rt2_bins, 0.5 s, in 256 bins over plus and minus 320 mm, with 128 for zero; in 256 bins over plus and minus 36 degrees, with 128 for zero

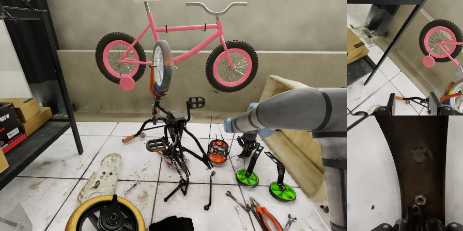R 660 -591 20, 10 -6 -99, -71 -70 -3, 13. L 444 283 736, 84 4 -55, 38 -76 52, 48. Camera -127 -11 705, 88 -15 -45, -17 -99 0

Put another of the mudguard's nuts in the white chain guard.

0 111 135 161 129 130 128 255 128 128 128 128 128 128 115
